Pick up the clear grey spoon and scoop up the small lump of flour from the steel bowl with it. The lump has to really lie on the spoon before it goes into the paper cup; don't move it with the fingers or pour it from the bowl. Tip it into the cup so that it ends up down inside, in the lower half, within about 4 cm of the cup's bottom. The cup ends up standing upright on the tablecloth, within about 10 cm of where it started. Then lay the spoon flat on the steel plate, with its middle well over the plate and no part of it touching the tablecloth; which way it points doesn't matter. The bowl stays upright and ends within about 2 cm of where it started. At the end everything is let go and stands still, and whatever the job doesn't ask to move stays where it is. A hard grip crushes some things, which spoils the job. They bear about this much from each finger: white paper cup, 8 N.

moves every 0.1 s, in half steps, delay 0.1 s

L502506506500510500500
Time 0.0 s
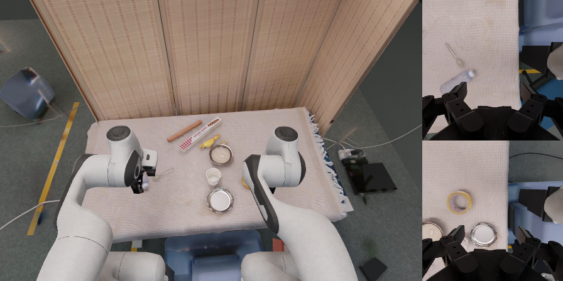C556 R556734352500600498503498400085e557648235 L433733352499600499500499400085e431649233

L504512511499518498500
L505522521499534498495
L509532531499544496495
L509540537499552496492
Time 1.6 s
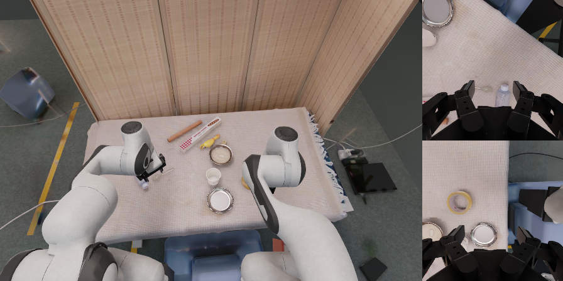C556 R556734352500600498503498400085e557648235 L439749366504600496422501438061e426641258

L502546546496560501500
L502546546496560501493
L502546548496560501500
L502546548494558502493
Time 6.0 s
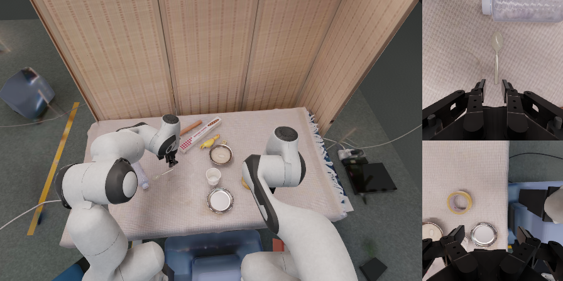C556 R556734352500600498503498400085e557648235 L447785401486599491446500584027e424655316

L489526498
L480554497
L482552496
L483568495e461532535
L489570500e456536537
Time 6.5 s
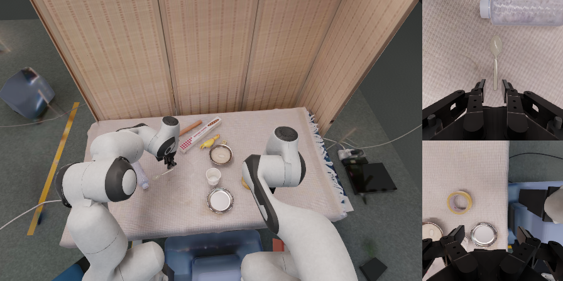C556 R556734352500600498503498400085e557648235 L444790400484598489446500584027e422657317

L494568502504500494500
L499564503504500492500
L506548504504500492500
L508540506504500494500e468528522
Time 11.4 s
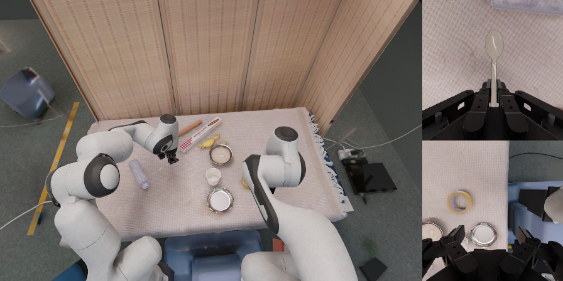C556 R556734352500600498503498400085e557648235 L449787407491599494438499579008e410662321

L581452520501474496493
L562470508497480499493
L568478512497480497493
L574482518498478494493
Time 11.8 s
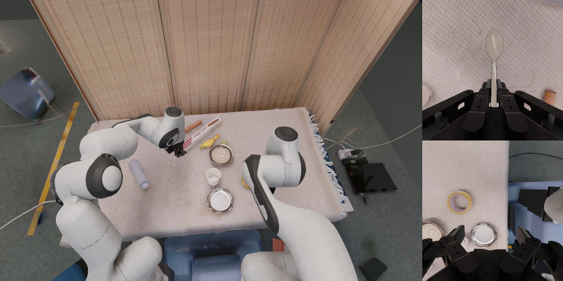C556 R556734352500600498503498400085e557648235 L459781412495600498430498571008e413662321

L585482529500474494493
L572484523501480496493
L578484528502478495493
L581482531504478494493
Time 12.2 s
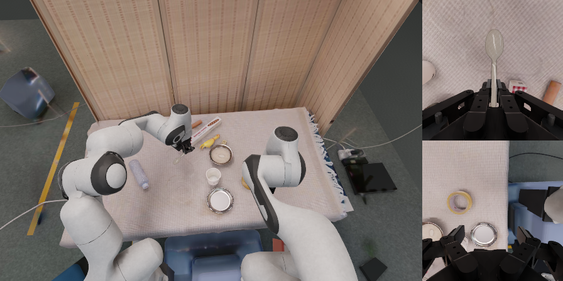C556 R556734352500600498503498400085e557648235 L468780416498600499424499564008e415664325

L590480538506474494493
L575482531504480494493
L578482534507480495493
L581482537509478495493
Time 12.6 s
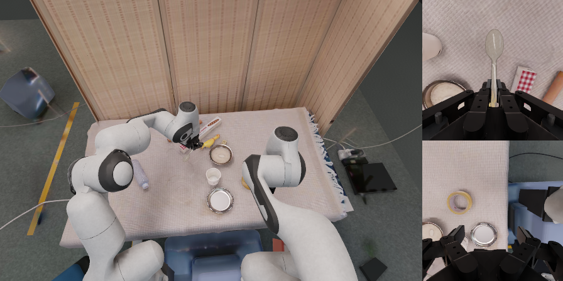C556 R556734352500600498503498400085e557648235 L480779422502600503416500555008e419667329

L589480543511476494493
L576482535508480497493
L577482538510480499493
L579482544512478498493
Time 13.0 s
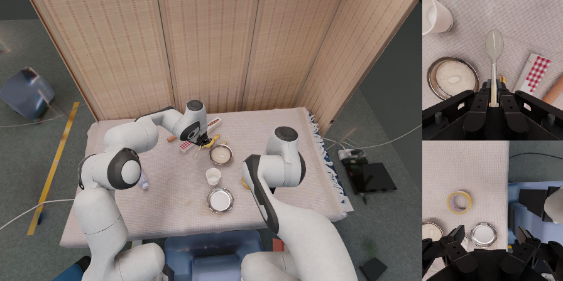C556 R556734352500600498503498400085e557648235 L489778427505600507411502546008e423670332

L588480550516476497493
L571482538512482498493
L575484539516482498493
L577486545520482497493
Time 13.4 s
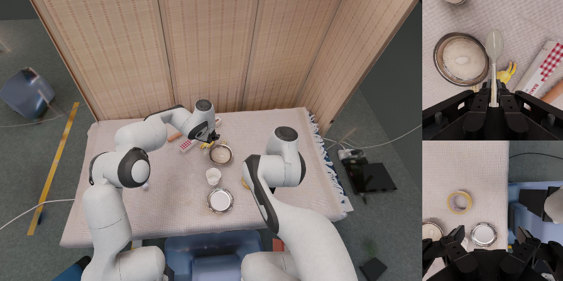C556 R556734352500600498503498400085e557648235 L501778433507599514406502535008e430674336

L581486548524480496493
L579488544525482498493
L572490536525484498493
L560488532523486498493
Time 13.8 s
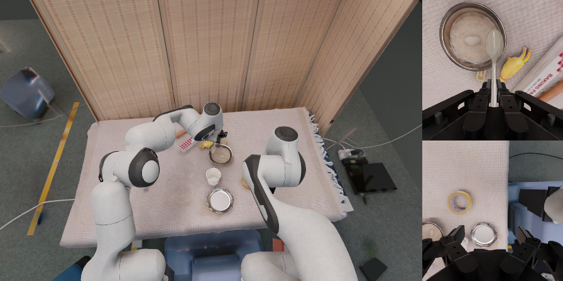C556 R556734352500600498503498400085e557648235 L511780439508597525404501526008e436677338

L551484529520490497493
L538480525516492498493
L533478522515492499493e536496494
L528476520513494500493e533494492
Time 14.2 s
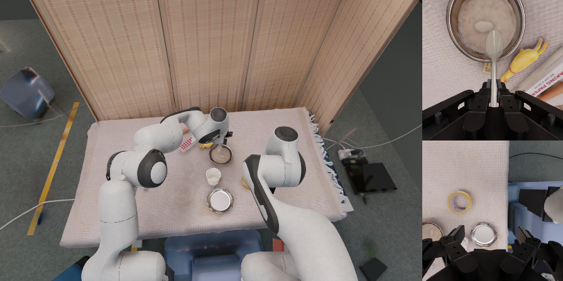C556 R556734352500600498503498400085e557648235 L517782442508594533402501521008e441680339

L529476517513494500493
L531474515513494500493
L531474515513494500493
L528472513511496500493
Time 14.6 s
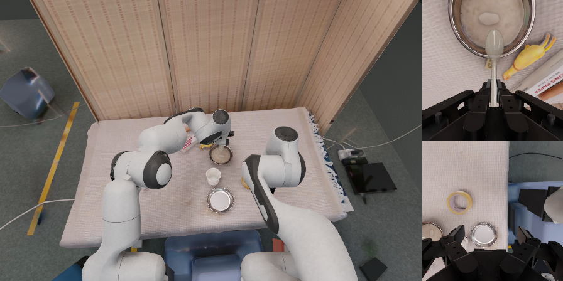C556 R556734352500600498503498400085e557648235 L519783444508593537402501519008e444681339

L521472512509496501493
L517470511507498502493
L513470508507498502493
L513470508507498502493
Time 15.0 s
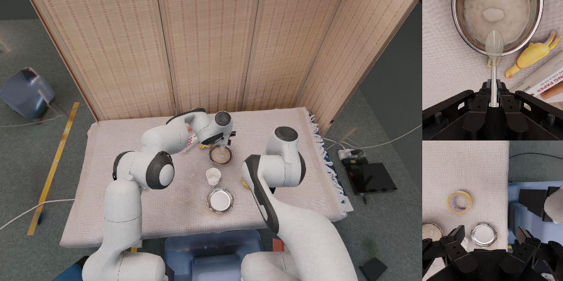C556 R556734352500600498503498400085e557648235 L521783445508592539402501518008e446681339

L513470506
L515470505
L511472502
L504478501
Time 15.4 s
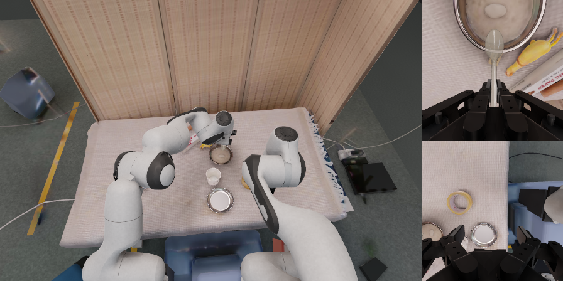C556 R556734352500600498503498400085e557648235 L522781446508591541402501517008e446681339

L497486497
L490492497
L490496495
L492500494
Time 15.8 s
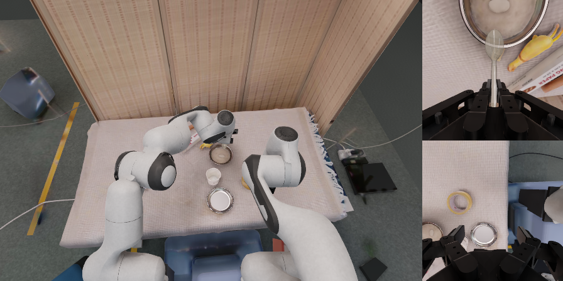C556 R556734352500600498503498400085e557648235 L523779447508590542401501517008e447681338

L495502491
L497504491
L497502491
L497500492
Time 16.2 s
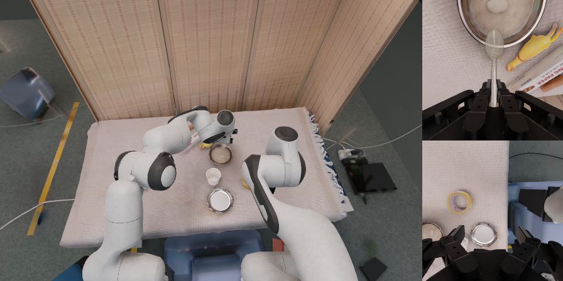C556 R556734352500600498503498400085e557648235 L523779446507590542401500517008e447680338

L499498496
hold
hold
hold
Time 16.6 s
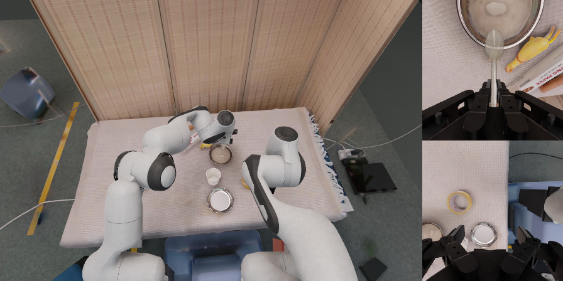C556 R556734352500600498503498400085e557648235 L522779446506591542401499517008e447680338

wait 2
L496510476506504498493
L491516457511506496493
L489516451513506495493
L490512459517504494493
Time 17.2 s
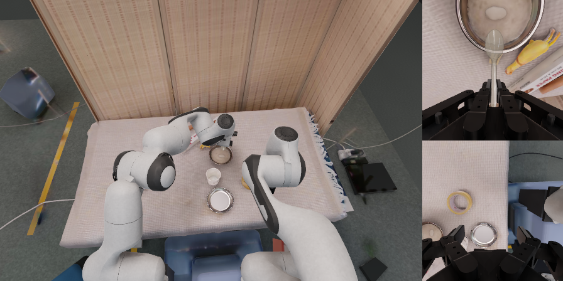C556 R556734352500600498503498400085e557648235 L522780444506590543402499517008e447679337

L492506471521504493493
L499496498523502492493
L507492513523502492493
L511488519519502493493
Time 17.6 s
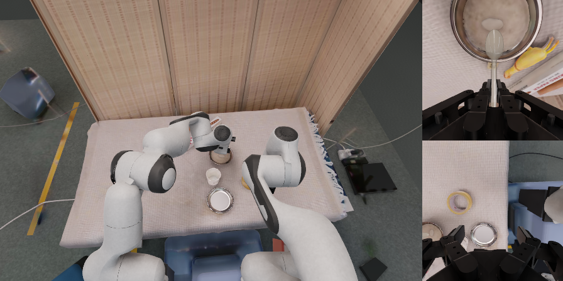C556 R556734352500600498503498400085e557648235 L520783439508586551402499518008e447675335

L512498517513504495493
L513506512507504495493
L514506510505504496493
L514510510502504495493
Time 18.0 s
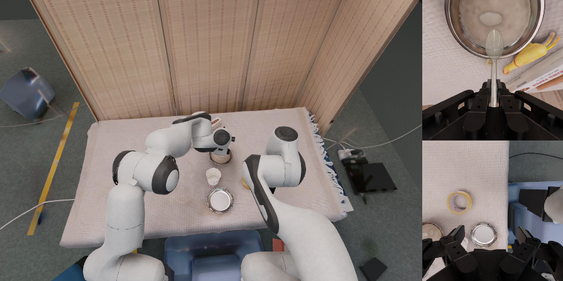C556 R556734352500600498503498400085e557648235 L520783440508582556402498517008e450674334

L514514510502504495493
L516516509502506495493
L516520509502506495493
L518520509502506495493
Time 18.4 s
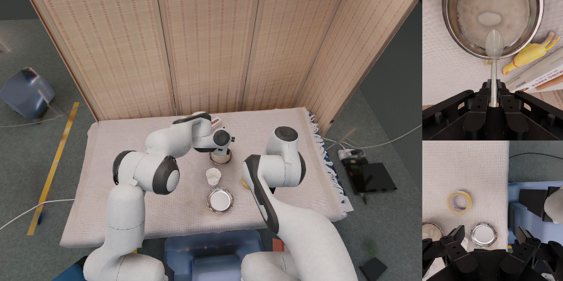C556 R556734352500600498503498400085e557648235 L519783441508582557402498517008e450674334

L518520509502504495493
L520518510502504493493
L520516510502506493493
L520514510502506493493
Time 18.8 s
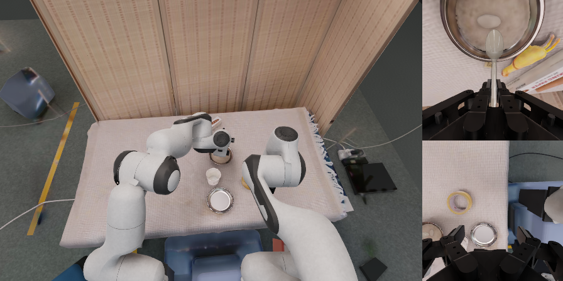C556 R556734352500600498503498400085e557648235 L519784440508582557401498517008e450675334

L519512512502506495493
L519512512502506495493
L519510512502506495493
L519510512502504495493
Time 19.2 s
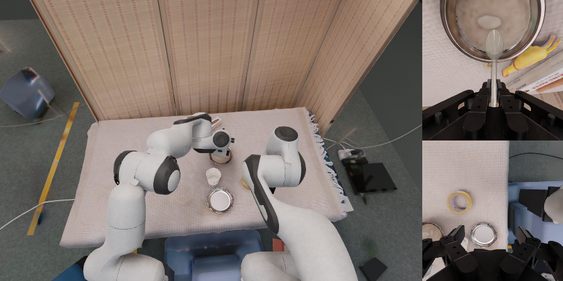C556 R556734352500600498503498400085e557648235 L519785440508582557402498518008e451675334

L517510511501504496493
L513508512
L510504509
L504504505
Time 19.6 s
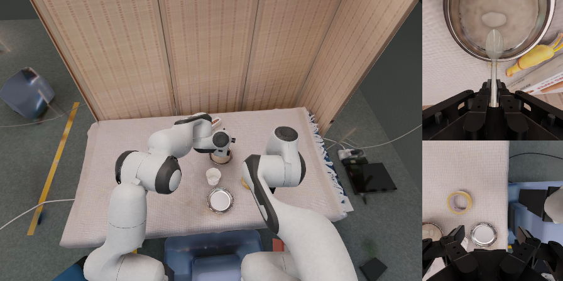C556 R556734352500600498503498400085e557648235 L521786441511581557402500519008e451677335

hold
hold
L499502496
L499502496
